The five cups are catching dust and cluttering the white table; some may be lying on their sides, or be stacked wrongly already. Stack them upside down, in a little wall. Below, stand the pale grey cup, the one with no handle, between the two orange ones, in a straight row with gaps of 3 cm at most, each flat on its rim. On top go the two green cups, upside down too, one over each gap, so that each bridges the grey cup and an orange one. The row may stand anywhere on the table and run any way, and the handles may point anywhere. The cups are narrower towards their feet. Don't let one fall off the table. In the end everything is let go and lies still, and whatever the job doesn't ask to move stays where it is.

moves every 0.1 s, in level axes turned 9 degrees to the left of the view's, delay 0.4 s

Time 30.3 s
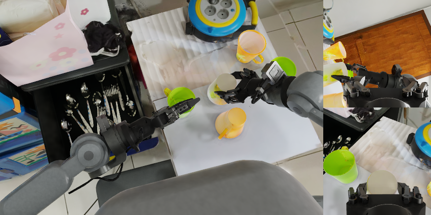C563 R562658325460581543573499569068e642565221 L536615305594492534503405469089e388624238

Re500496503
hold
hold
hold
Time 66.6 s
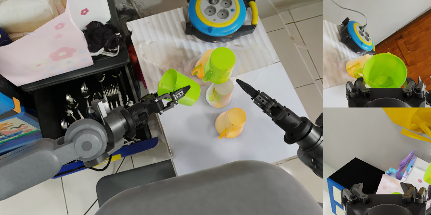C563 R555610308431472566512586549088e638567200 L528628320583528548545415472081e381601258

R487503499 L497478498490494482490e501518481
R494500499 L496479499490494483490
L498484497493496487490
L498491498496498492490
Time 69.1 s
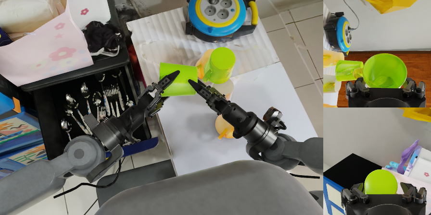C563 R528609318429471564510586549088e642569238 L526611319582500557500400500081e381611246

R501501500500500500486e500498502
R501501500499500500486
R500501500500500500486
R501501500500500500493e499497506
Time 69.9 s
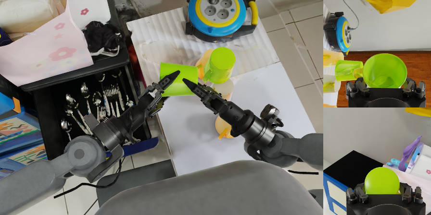C563 R527609318429471564509587549074e642568241 L526611319582500557500400500081e381611246

hold
hold
hold
hold
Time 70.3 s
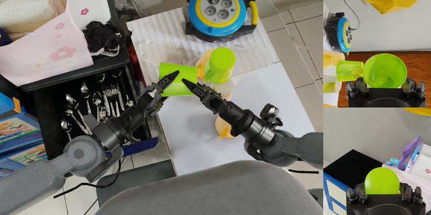C563 R527610318428472564510587549074e642567241 L526612319582500557500400500081e380611246

Re499498505 L499500500500500500514
Re499498505 L499500500500500500510
L500500500500500500508
R499499499
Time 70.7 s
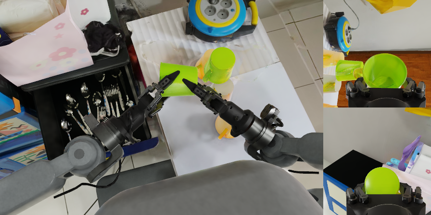C563 R527610318428472564510587549074e641567242 L526611319582500557500400500081e381611246

hold
hold
hold
L493500496
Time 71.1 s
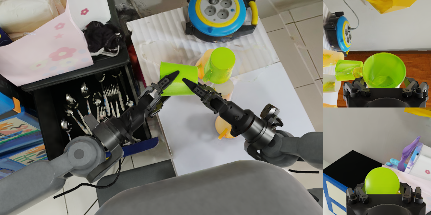C563 R527610318428472564510587549074e641567242 L526611319582500557500400500089e381611246

L486500491
L477500484
L473500480
Re501504495 L473500480
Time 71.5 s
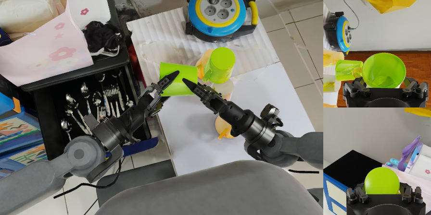C563 R527610318428472564510587549074e641567243 L525611318582500557500400500089e379609244

Re501504495 L475499480
R505502499501499495490 L482500485e489486475
R508505498501496490490 L489500490e494492482
R515508499502494482490e499532385 L495499495
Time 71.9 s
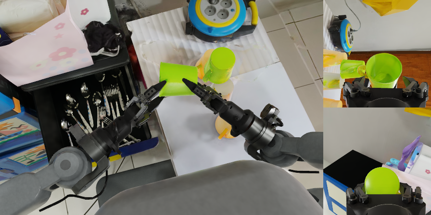C563 R527610318428472564510586549074e641565244 L515611312582500558500400500089e373603236

R510515493503488471490e502550340 L498499498
R513520491502487466490e518584280
R520516493498490466490e536606238
R526508494496494464490e541611222
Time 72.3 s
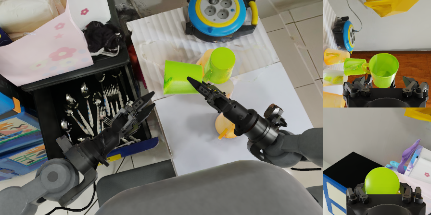C563 R531609319427473563514584552074e637558254 L509611308582500558500400500089e369598228

R529507491496493457490e540610218
R543502499498499453490e531607227
R547496496497502450490e521602244
R555481500500512453490e514599261
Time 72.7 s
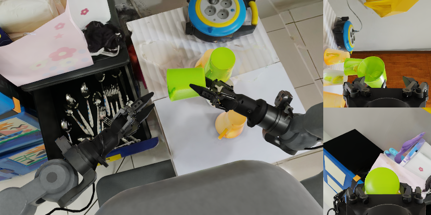C563 R531618315412484545521573565074e630546267 L509611308582500557500400500089e369597228

R554483485498512451490e512597271
R560475486506517454490e521613264
R560470475513522467490e536641264
R558475471521522475490e538654283
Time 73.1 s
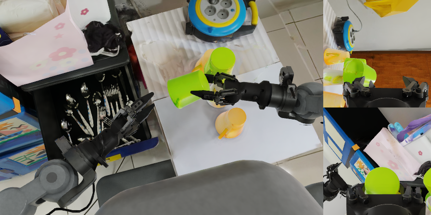C563 R535630317403513521525560576074e634542255 L509611308582500557500400500089e369597228

R560490465523518477490e540661302
R561496465526514478490e541663319
R559501466528509480490e543665335
R554508468528505485490e545667351
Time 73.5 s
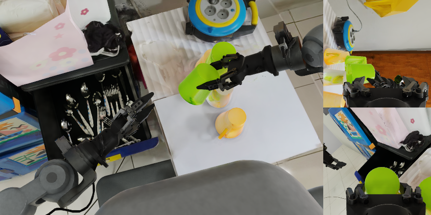C563 R542629321421561507541544580074e629525249 L509611308582500557500400500089e369597228

R550515470526502489490e547669365
R542521472524502496490e550670375
R535526475521502502490e553672381
R533527477520503505490e554672384
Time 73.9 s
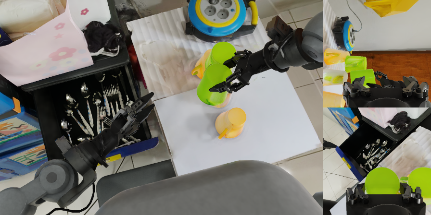C563 R552630318447584511550520584074e628520239 L509611308582500557500400500089e369597228

R533530477520503505490e554669385
R532529477520503505490e554669385
R531529477520503506490e554669385
R531529476520503506490e554669385
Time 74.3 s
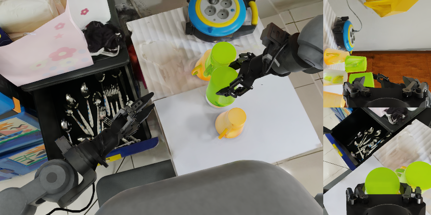C563 R555631317455588513550513586074e627517237 L509611308582500557500400500089e369597228

R531529476520503506490e554669385
R531529476520503506490e554669385
R531529476520503506490e554669385
R531529476520503506490e554669385
R531529476520503506490e554669385
R531529476520503506490e554669385
R531529476520503506490e554669385
R531529476520503506490e554669385
R531529476520503506490e554669385
R531529476520503506490e554669385
R500500500500500500490
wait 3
R500490500501499500490 L506503503504500504500
R500481501501498501490 L512506506508501509500
R498468503503496502490e489483488 L518509510512502514500
R501461505503495501490e485478486 L521511513514502517500
R507462512504495500490e487481491 L524512514515502517500
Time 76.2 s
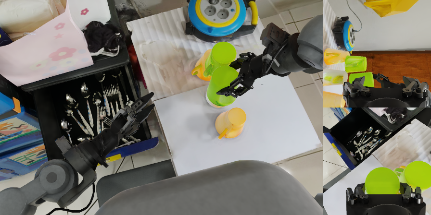C563 R556630317456589513550512586074e626516236 L510611308582501557502400498089e369599230

R511467519505495500490 L525512514516502517500
R518479531504495501490 L524513515516501518500
R523488540504494501490 L524512514516502518500e522517530
R527498548504494502490e514526532 L525512513516502518500e524516529
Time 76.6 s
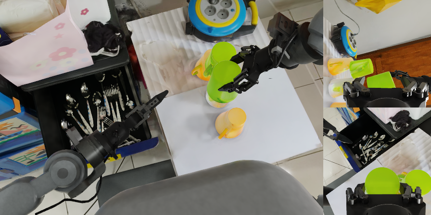C563 R555617318452587512543511590074e625514233 L518615312583508556524406478089e374604238

R528503550503494502490e517533536 L524512515516501518500
R527504552503494504490 L525512514516502518500
R528505552503494503490 L525513514516502518500
R528506547503495502490 L525514514516502519500
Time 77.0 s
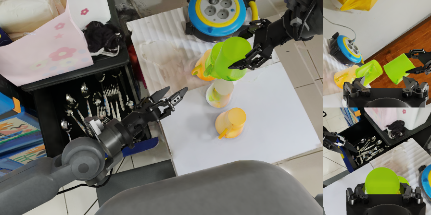C563 R563611331451586513534505594074e624515239 L528620318581517557547423456089e382609251

R526507543502496501490e492512538 L525514513515502519500
R519505531501497500490e493509529 L525513514516502518500e532504529
R513504522501498500490 L525513514516502518500e533504526
R506502510 L523514513514502518500
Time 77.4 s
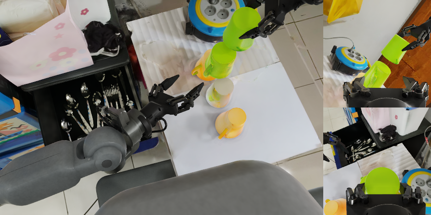C563 R573612351445583512524502597074e626523253 L538625323577524559562451439089e393612264

R503501504 L522511513514502517500
L515509510511501512500
L510507506507501508500
L504505504503500504500
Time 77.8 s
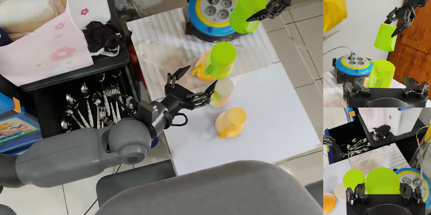C563 R579613360444582512521500598074e624526262 L548630328572529563569483430089e405612275

L502501502e504503500
Le501504498
hold
hold
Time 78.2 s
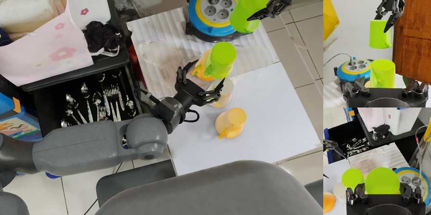C563 R579613360444582512521500598074e624526263 L553632331569531565569499428089e412611281

hold
hold
L505502505
L509505510
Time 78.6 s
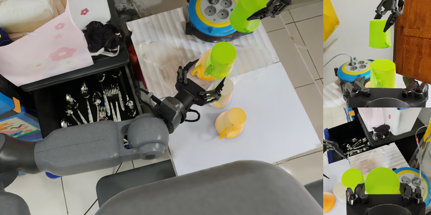C563 R579613360444582512521500598074e624526263 L553632331569531566569500428089e413611282

L514507515
L517509519
L518508520
L517508520
L514507517e516507502
L511506515e514507500
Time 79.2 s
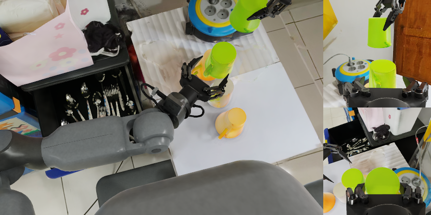C563 R579613360444582512521500598074e624526263 L558635335569531565569499428089e418612283

L507505510
L505503506
L502501503500500500493
L501501501500500500493
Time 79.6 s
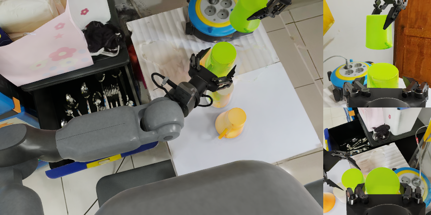C563 R579613360444582512521500598074e624526263 L564638342569531566569500428089e424613285

L500500500500500500486
L500500500500500500486
L500500500500500500486
L500500500500500500486
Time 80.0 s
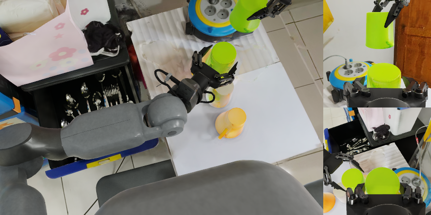C563 R579613360444582512521500598074e624526263 L566638344569531566569500428084e426614285

L500500500500500500486
L500500500500500500493
L500500500500500500493
L500500500500500500493
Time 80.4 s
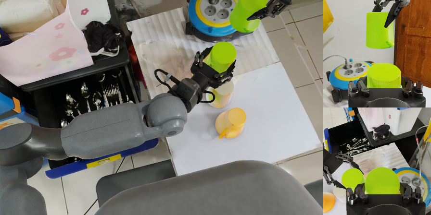C563 R579613360444582512521500598074e624526263 L566638344569531566569500428074e426614285

hold
hold
hold
L500492498
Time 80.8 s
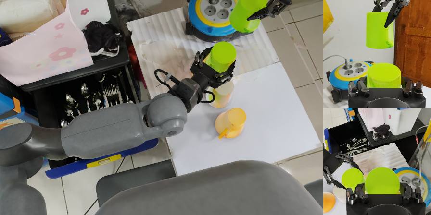C563 R579613360444582512521500598074e624526263 L566638344569531566569500428073e426614286

L500484497
L503478484500504500490
L504478472500508500490
L505484455500512499490
L506489444501514499490
L506498444501513500490e488503493
L505503450500512501490e491505493
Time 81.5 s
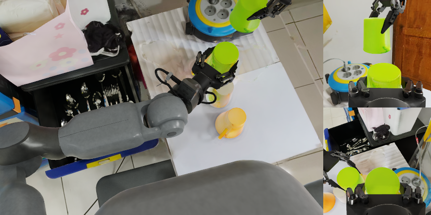C563 R579613360444582512521500598074e624526263 L566632338572532562565500424073e424613286

L503511468499507501490
L502515483500504500490
L500514493
L498512498
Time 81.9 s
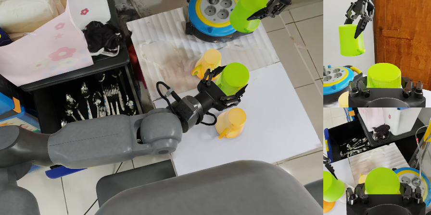C563 R579613360444582512521500598074e624526263 L569630318582531549551500414073e420612284

L499505500
L500503499
hold
hold
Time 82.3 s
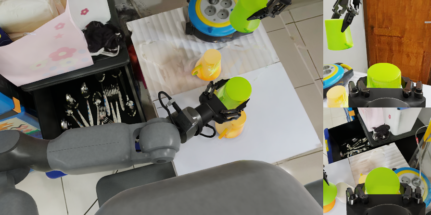C563 R579613360444582512521500598074e624526263 L569634314583531546548500412073e418614283

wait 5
L500503500
L500506500
L500507500
L500505500
R493507491500499500490 L500502500500500500517
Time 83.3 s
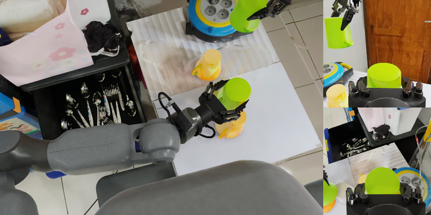C563 R579613360444582512521500598074e624526263 L569635313583531546548500412073e418614283

R486513482500497500490 L500501500500500500517
R478522469500495500490 L500501500500500500514
R474526464500494500490 L500501500500500500505
R469529459499493501490 L495496497
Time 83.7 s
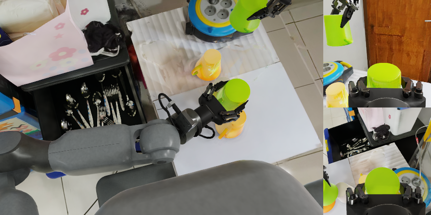C563 R578613360445582512520500598074e625526262 L569637313583531546548500412075e418614282

R468530459499493501490 L490491494
R473530464499494501490 L484483491
R478529470499495501490 L481477490
R487526482 L478472492
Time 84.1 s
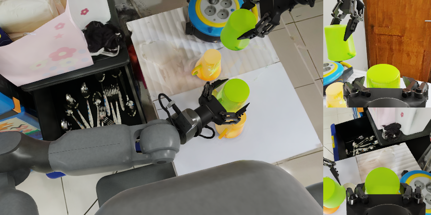C563 R569623347444583508512499599074e627528258 L568637313583531546548500412089e417614282

R493523489e506514501 L476470493
R498516495e505512501 L473464501
R497509497 L471460505
R498504499 L472459509
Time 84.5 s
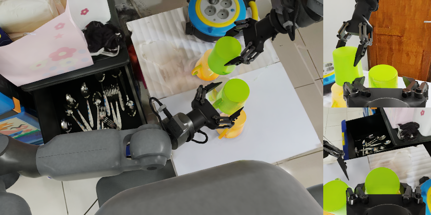C563 R560634337444582504506499600074e630531255 L561631309583532545548500412089e410611280

R499502498 L475461510
L482471508e482473499
L488479506e487475501
L495491501
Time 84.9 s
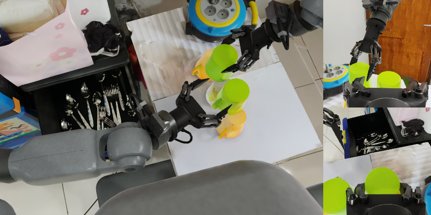C563 R560638336444583503506500600074e631534256 L550618310583532546548499412089e401604278

L498497500
hold
hold
hold
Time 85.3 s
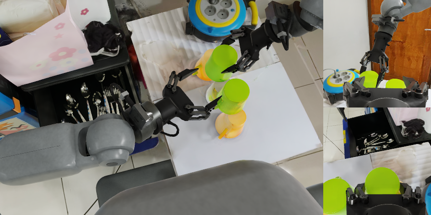C563 R560638335443582503506500600074e631534256 L544609313583531546549500413089e395596277

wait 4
R500503501
R500506501
R500506500500499499490
R500504501
R499502502501500499516
R500500501501500500516
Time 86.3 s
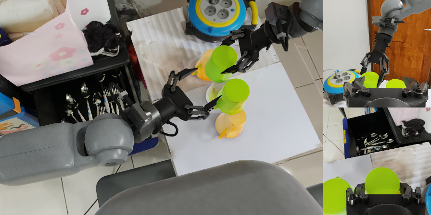C563 R559639335443582503506500600074e631534256 L544609313583531546548500412089e394595277

R500500500500500500513
R500500500
hold
hold
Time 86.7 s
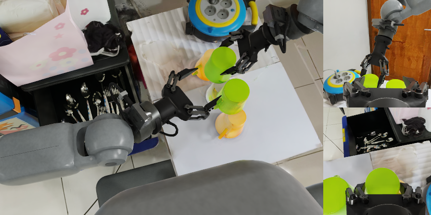C563 R559640336444583504506499600085e631535257 L544609313583531546548500412089e394595277

hold
R503493500
R506486500
R510477502
R513472501
R515466502e508505481
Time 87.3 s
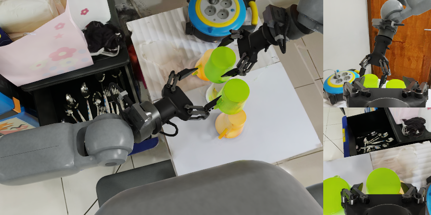C563 R560640335444583503505500600088e631534256 L544609313583531546548500412089e394595277

R516463503e509507481
R516461504
R517462504
R514472503
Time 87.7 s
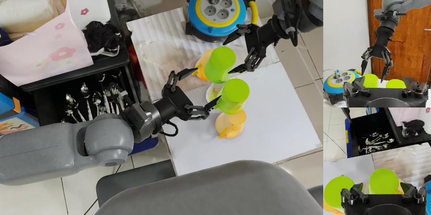C563 R564630334445583502505501600088e632533251 L544609313583531546548500412089e394595277

R510480503
R505490501
R503496501
hold
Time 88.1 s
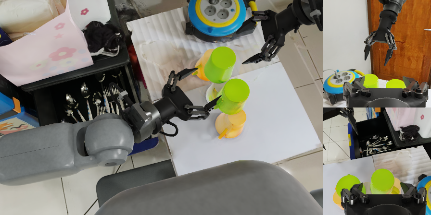C563 R570617334444583503505500600088e634534246 L544609313583531546548500412089e394595277

hold
hold
hold
hold
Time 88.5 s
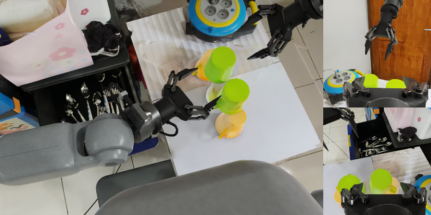C563 R571614335444583503505500600088e634533245 L544609313583531546548500412089e394595277

hold
hold
hold
hold
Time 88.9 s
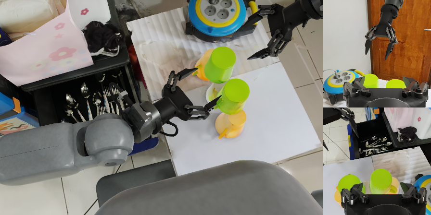C563 R571614335444583503506500600088e634533245 L544609313583531546548500412089e394595277

hold
hold
hold
hold
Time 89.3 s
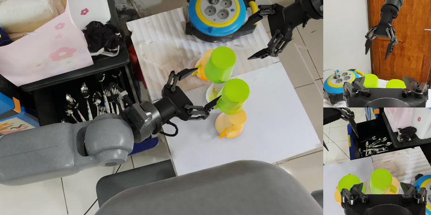C563 R571614335444583503506500600088e634533245 L544609313583531546548500412089e394595277

done
